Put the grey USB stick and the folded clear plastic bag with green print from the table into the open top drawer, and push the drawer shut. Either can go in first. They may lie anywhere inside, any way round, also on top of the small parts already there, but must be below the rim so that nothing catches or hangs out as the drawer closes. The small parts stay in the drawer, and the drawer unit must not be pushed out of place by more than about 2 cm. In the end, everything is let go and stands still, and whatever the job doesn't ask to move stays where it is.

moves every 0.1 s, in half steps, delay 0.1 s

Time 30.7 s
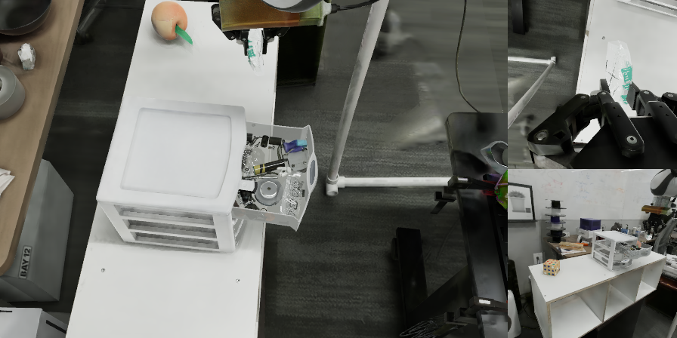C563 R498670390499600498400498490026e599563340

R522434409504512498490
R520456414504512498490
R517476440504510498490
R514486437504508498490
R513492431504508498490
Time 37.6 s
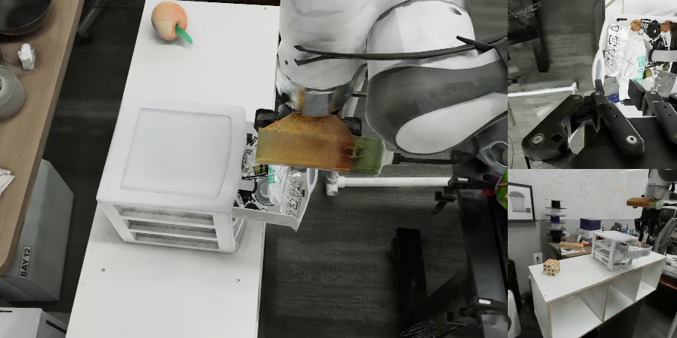C563 R517666338501600500401501511038e625550331

R589524476498506505500
R578542477499504507500
R559544480499504507500
R506544490498502505500
R457540499498502505500
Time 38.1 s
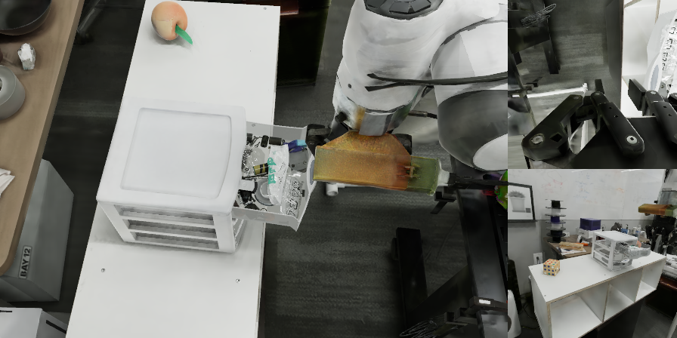C563 R533672335502600500401502514038e635548332

R436530503
R412524508
R395516510
R387510511
R405510511
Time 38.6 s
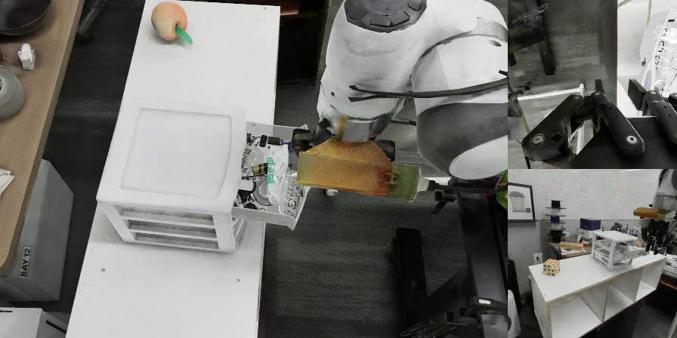C563 R526674335500600500401500515038e629549331

R414510511
R425512511
R431510510
R437510509
R445510507
